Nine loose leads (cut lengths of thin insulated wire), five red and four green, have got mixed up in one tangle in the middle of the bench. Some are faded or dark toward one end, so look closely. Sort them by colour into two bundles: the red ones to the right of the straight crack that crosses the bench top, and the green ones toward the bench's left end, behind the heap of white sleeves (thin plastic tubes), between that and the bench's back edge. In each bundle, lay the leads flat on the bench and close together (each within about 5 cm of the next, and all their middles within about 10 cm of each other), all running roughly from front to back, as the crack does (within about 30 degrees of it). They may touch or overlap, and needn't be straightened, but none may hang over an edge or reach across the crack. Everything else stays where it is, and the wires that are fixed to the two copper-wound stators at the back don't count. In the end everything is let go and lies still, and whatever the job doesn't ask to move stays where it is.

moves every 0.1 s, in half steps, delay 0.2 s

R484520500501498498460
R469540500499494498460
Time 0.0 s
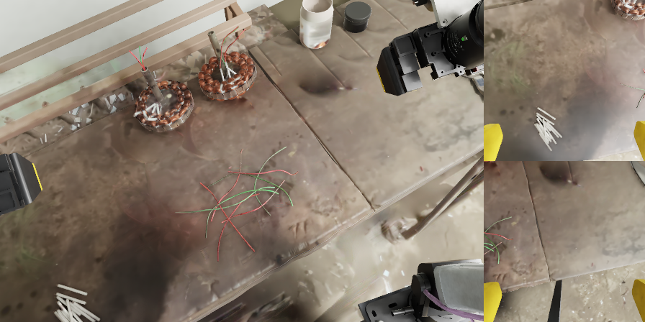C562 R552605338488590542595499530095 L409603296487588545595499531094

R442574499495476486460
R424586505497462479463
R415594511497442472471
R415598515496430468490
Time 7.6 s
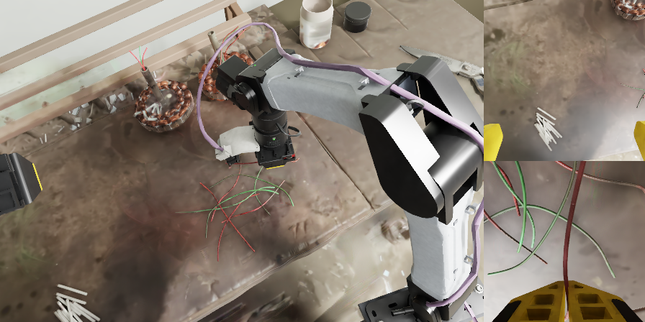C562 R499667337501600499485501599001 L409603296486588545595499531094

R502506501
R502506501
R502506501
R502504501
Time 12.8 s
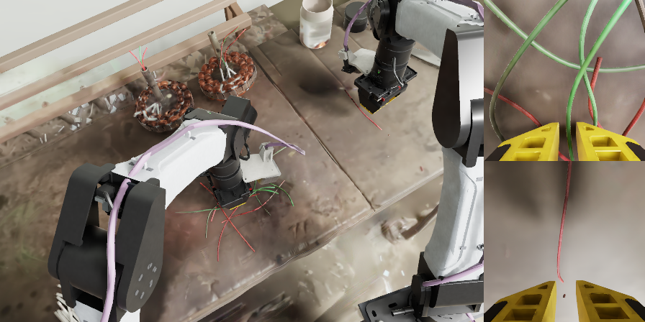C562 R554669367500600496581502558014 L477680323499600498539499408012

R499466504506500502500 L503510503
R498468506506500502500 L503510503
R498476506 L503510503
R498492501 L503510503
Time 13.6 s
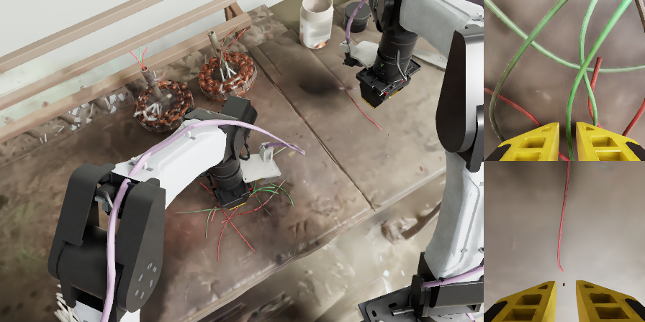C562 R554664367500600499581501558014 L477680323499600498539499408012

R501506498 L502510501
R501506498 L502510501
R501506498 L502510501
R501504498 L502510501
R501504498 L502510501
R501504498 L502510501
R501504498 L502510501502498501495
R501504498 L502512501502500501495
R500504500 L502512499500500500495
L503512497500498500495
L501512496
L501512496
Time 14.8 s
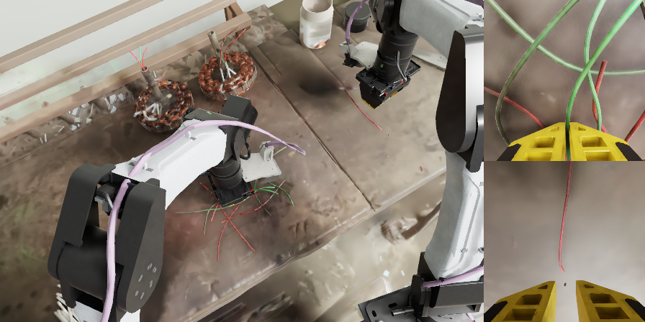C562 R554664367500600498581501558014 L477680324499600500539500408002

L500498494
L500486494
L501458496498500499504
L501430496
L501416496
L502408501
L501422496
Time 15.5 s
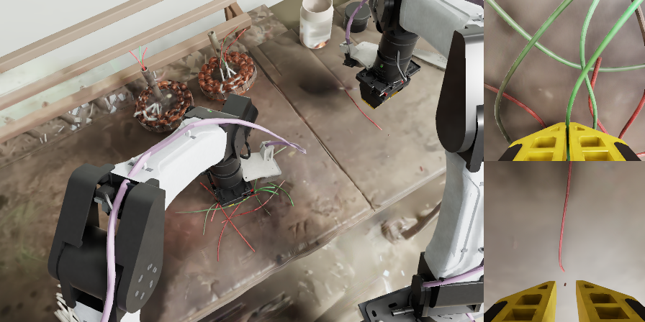C562 R554664367500600498581501558014 L477679324499600498539499408001

L499436496
L500450494
L499456498
L502456501
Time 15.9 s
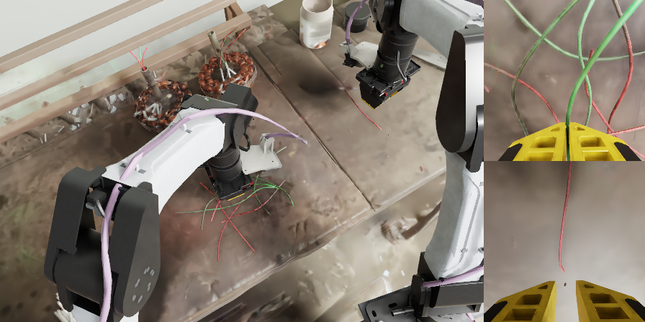C562 R554664367500600498581501558014 L477673324498600497539498408001

L501456502505498497500
L501460502505498497500
L501472502
L500490500
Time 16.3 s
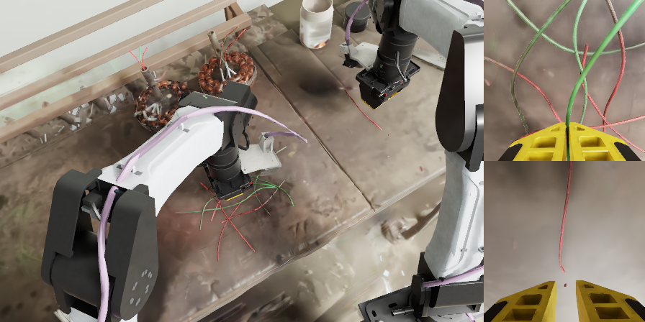C562 R554665367500600498581501558014 L477670324499600498539498408001

hold
L499508498
L500506500
L500506500
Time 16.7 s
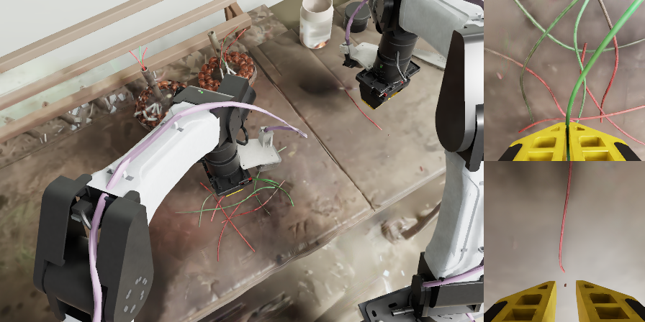C562 R554665367500600498581501558014 L477667324499600499540499408001

L500506500
L499506502
L500506500
L500506500
L499506502
L500506500
R478500482500500500510 L469506498500498500500
R454500461500500500510 L439506495500496500500
R416502426500500500506 L393504491500480500500
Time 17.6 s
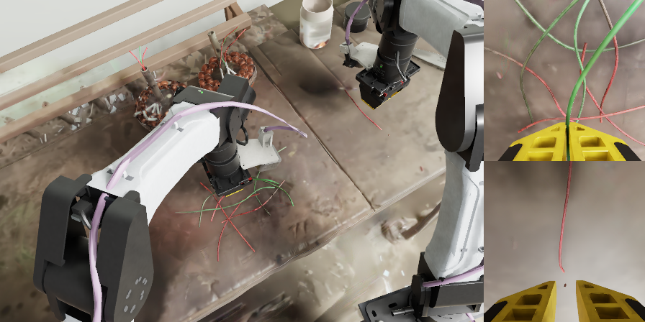C562 R554665367500600498581501558016 L477667324499600499540499408001

R384490404 L354492491504464501500
R367478399510498501500 L338478497508444500500
R368476404512502501500 L338476497512432501500
R374484405510506503500 L340482496510424503500
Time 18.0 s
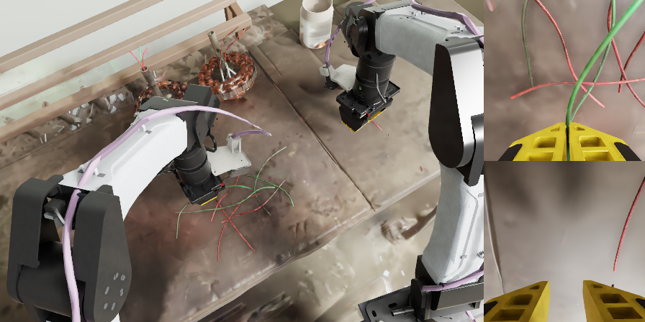C562 R541668355501600493580503561024 L460670321499600494553496415001

R377490402508508502500 L341488490508418502500
R378494398506510502500 L340490489506416502500
R378492396508510502500 L340490487505414503500
R378490398507510504500 L340488487505414503500
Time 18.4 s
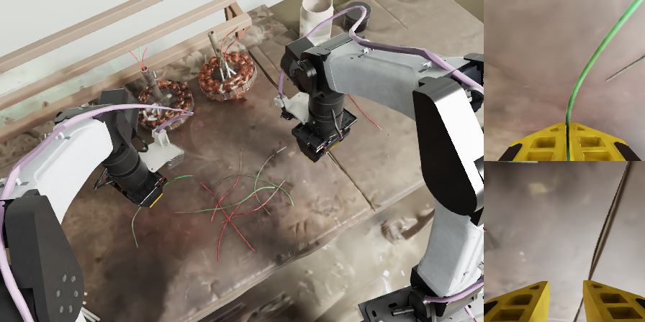C562 R520667339502600496576501564024 L434669320501600496583497444001

R380490397505512503500 L341486492505414503500
R380492397505512503500 L339490493503414503500
R377494400505512503500 L341500485498412501500
R392514414503512503500 L344508478494418498500
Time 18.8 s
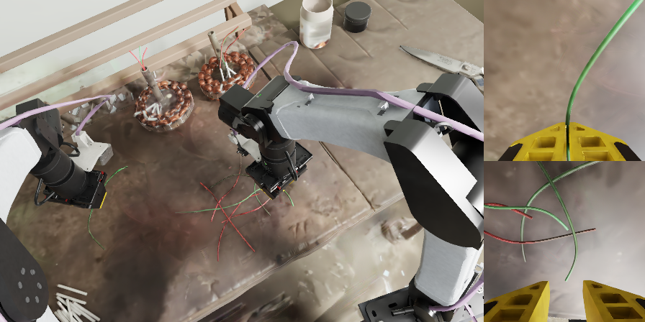C562 R500667321503600497575500567024 L407667318500600501599500487001

R412536425500514500500 L347510475494426498500
R450558454501514498500 L370522476494446498500
R471568478502514501500 L393536476494464498500
R485556496503510503500 L439558480495482497500
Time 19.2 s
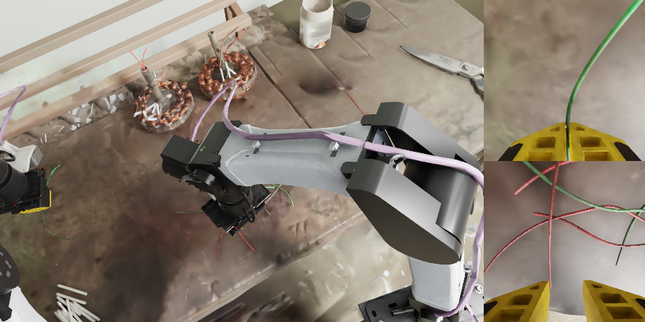C562 R482670306502600498574500567024 L380667317499600502596500529001

R494546498503506503500 L471572484495492497500
R496534499 L490562491
R499528498 L495548497
R501520496 L492532498
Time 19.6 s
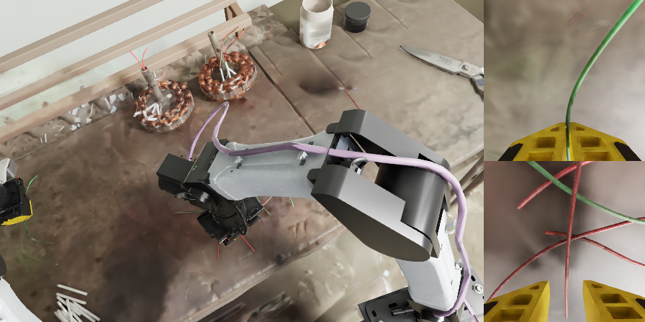C562 R479678305502600498577500564024 L369675314501600499592499540001

R505516495 L492520498
R507512496 L495516497
R508510494 L495516495
R508510494 L498516493
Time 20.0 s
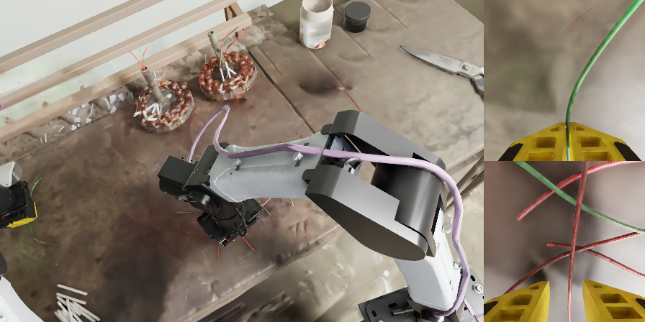C562 R479680306500600498577501563024 L369678315500600500592500540001

R508510494 L498516491
R508508494 L498514491
R505506495 L498510493
R505504497 L495504497
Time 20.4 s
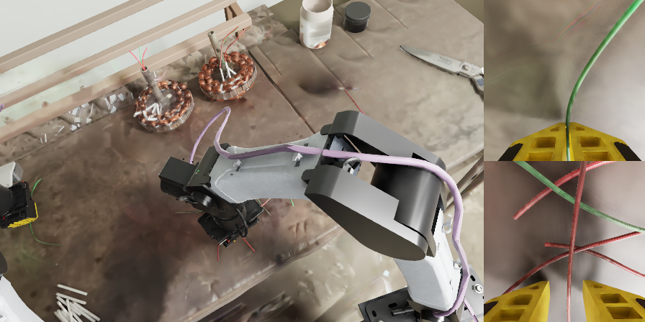C562 R479680306500600498578501563024 L369679315501600500592500540001

R505504495 L497500497
R505504495
R505504497
R505504497
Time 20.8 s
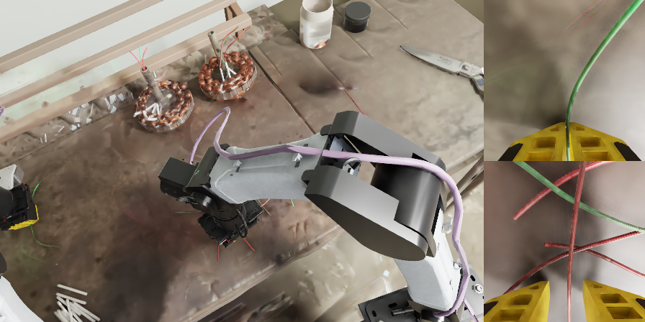C562 R479680306500600499578500562024 L369680314501600500591499540001

R505504497
R505504497
R505504497
R505504497
R505506497501500498494 L500496500499500502514
R505506497501500498494 L500494500499500502513
R505506497501500498489 L499480502500500500509
R505506497499500498490 L499466502
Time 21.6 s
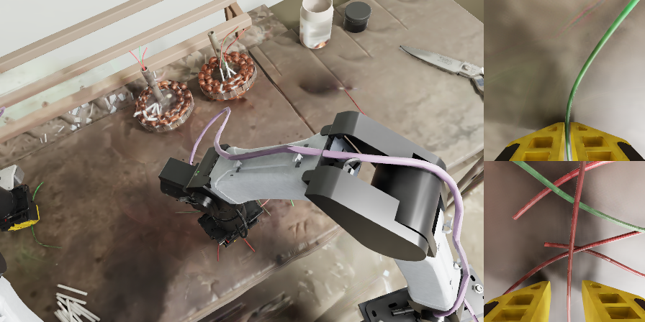C562 R479680306500600499578500562021 L369680314501600499591499540008

R505508497499500498492 L499440502
R505508497499500498495 L497418503
R505508497499500498495 L499414502
R505508497 L502418499
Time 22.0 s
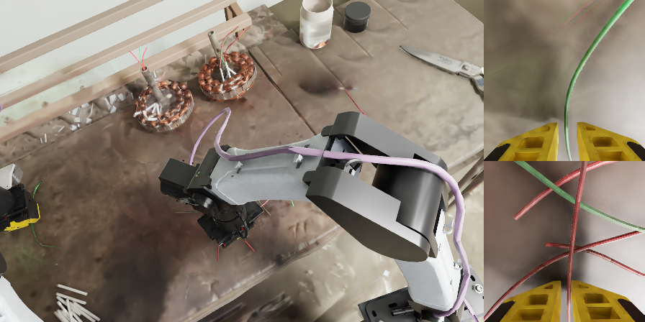C562 R479680306500600500578500563006 L369678314502600499591499540013

R505494497 L505436495
R505482497 L503448497
R505466497 L502458501
R503452497 L499460502
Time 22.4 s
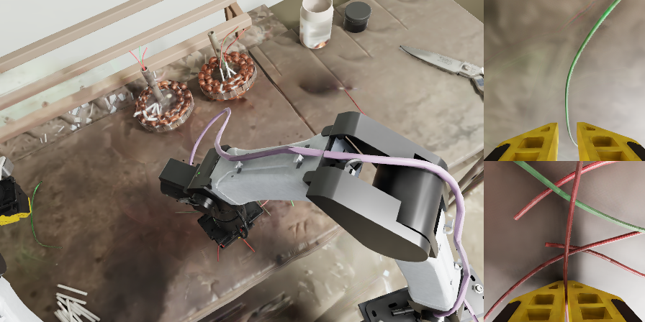C562 R479680306500600500578500563001 L369671314502600498591499540013

R501440498 L497460503505500505500
R491432504 L497460505505500505500
R481432508504500509500 L497464505505500505500
R481432508504500509500 L497476505
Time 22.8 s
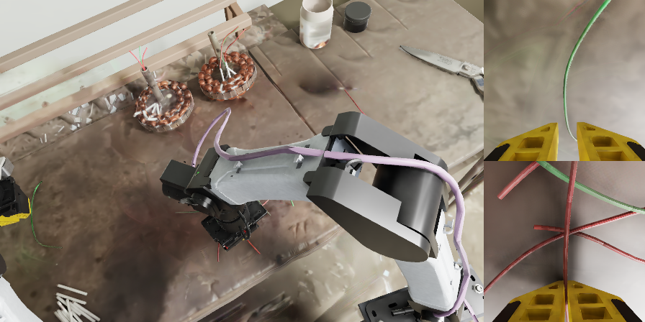C562 R482679304505600498578498563001 L369670313503600497591498540013

R481434508503500511500 L499490502
R481432510505500512500 L502504499
R481432510505500512500 L502508499
R479432509505500512500 L500508500
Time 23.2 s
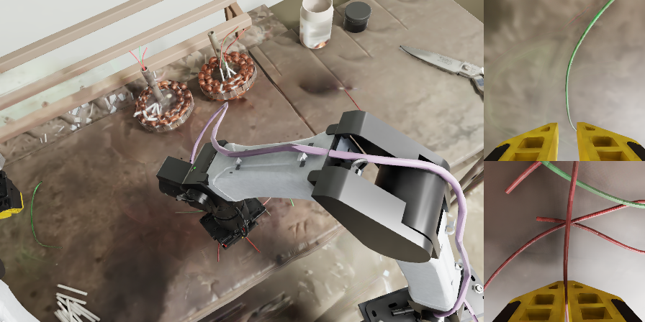C562 R482676304506600497578497563001 L369665314501600500591499540013

R479436509505500512500 L502508501
R481442510505500512500 L502506501
R483446508505500512500 L502508501
R481448510505500514500 L500506500
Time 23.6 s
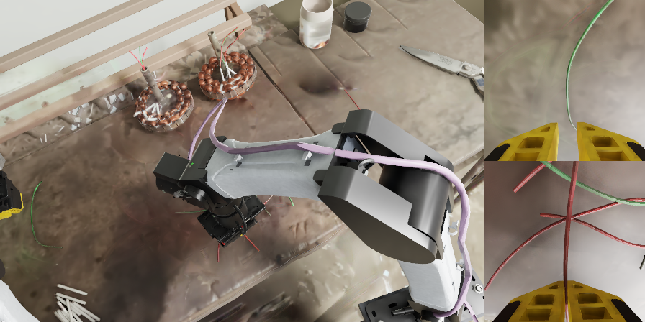C562 R482674304506600497578497563001 L368665314500600499591500540013

R479450509505500514500 L501506498
R479450511505500514500 L500506500
R479450509505500514500 L502506501
R481456510505500512500 L502506501
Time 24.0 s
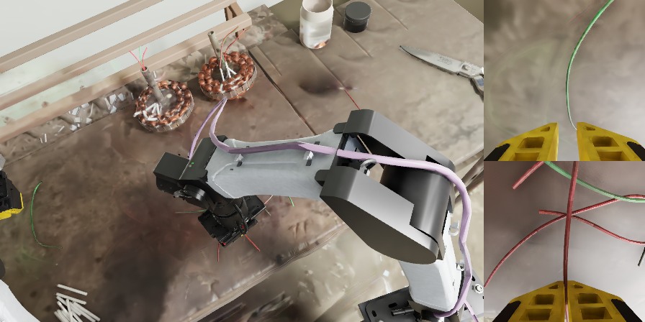C562 R482673304506600497578497563001 L368665314500600499591500540013

R488472505502500507500 L501506498
R498492501 L501506498
R504506499 L501506498
R504508499 L500506500
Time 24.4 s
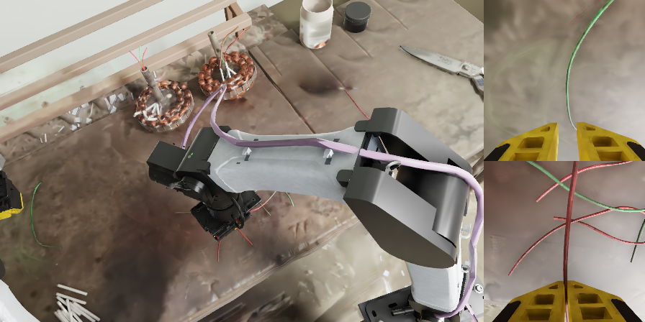C562 R479666305500600500578500563001 L368665314500600499591500541013

R502508501 L500506500
R502508501 L500506500
R502508501 L500506500
R500508500 L500506500
R501508498 L500506500
R500508500 L500504500
R502508501
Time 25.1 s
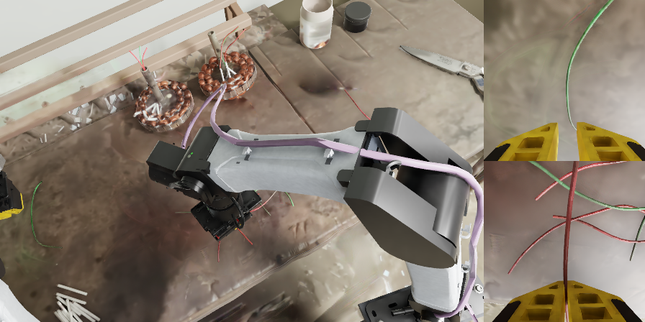C562 R479666305501600500578500563001 L368666314501600499591500541013

R502506501
R502506499
R502504499
hold
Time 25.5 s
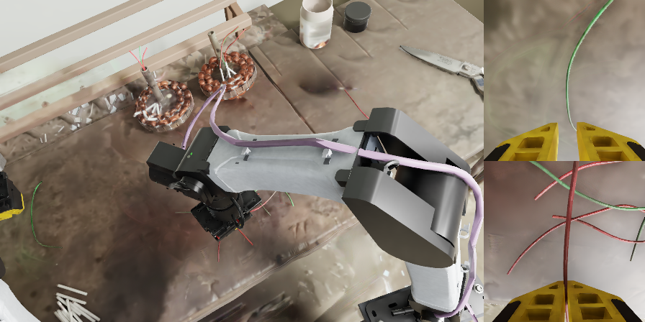C562 R479667305501600499578500563001 L368666314501600499591500541013

hold
R525502517 L531500502500506500510
R547502533 L562500502500510500510
R583498563500502500500 L609494503502536501506
R602486586503504505500 L634468516509560504500
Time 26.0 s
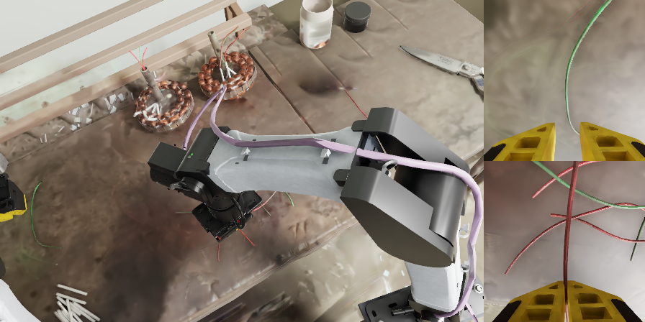C562 R481668305503600498578499563001 L370669313502600497592499540019

R610472601508504510500 L640452526516586508500
R610468603509500513500 L635452529519602507500
R610474601508498510500 L632466524517610505500
R613480600508496508500 L631476520514614502500
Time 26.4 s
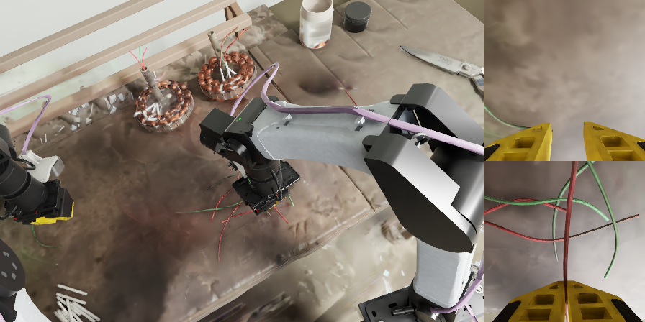C562 R499670318505600495582499557001 L394670312504600493599497510022

R613482598507494506500 L634478516512616501500
R616482596509494506500 L636476517512618501500
R615480598509494504500 L638474517513618499500
R614480602509494504500 L641474516513618499500
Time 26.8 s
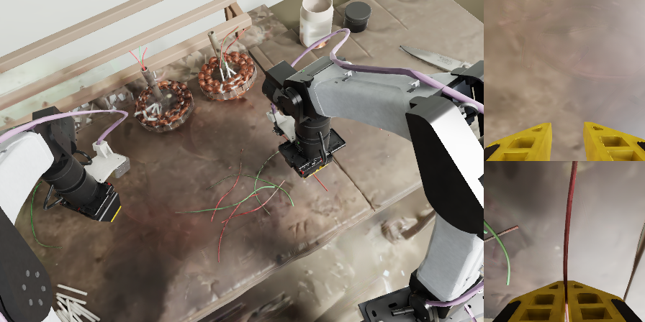C562 R519669333502600495586501551001 L417670314501600494589496454022

R613482608510494503500 L643478514511614499500
R615492604506492502500 L646480511509612498500
R600510584502492501500 L630496509509586498500
R584524567500490500500 L611510510509562498500
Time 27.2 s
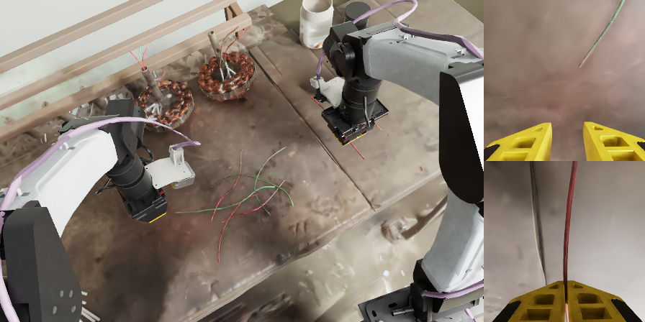C562 R539668350500600498588501548001 L442669315499600495547496412022

R550542540501488498500 L569536512507534498500
R525554525502490499500 L535562509502516499500
R508544519506490500500 L509558506502506499500
R503534513506494500500 L504542507
